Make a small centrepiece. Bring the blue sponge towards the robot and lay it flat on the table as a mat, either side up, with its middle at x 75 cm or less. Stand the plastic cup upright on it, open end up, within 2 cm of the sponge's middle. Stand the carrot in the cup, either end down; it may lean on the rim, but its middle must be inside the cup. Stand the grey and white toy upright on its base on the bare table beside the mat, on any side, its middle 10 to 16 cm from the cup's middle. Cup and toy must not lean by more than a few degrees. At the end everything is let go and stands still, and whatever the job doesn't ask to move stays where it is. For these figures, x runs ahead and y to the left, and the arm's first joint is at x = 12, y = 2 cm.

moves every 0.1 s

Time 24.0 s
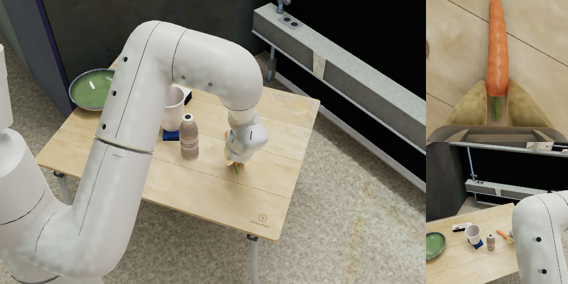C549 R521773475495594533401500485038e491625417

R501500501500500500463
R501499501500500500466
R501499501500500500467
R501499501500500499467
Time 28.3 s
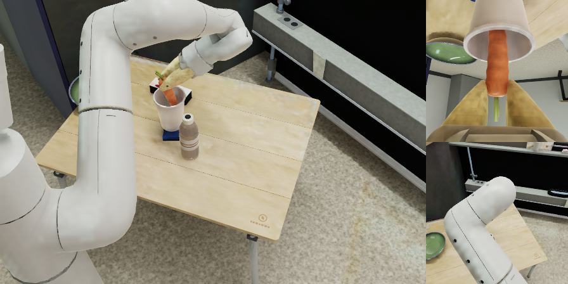C549 R463728509422561488484500599034e459636457

R502526499e510510501
R501521499e510507499
R501519499
R501512499500501500515
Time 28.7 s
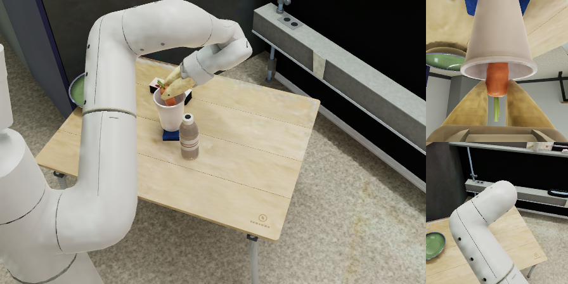C549 R463736509422561488485500599034e462640458

R500505499500500500515
R500501499500500500513
hold
hold
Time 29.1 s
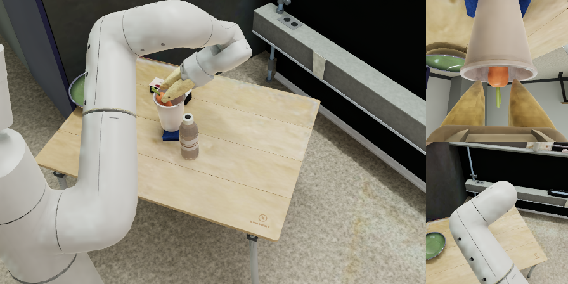C549 R463737509422561488485500599047e462640458

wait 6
R512491502501500497500
R525481503501500493500
R532470505502500486500
R531467505503500480500
